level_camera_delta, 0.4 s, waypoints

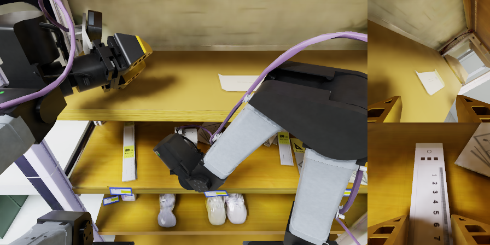R -4 504 432, -9 56 82, 100 3 8, 35. L -83 176 402, 80 1 60, 39 -77 -50, 45. Camera 526, -1 65 76, 100 1 0

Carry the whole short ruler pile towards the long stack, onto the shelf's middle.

R511508498500503495488 L500500500500500500501
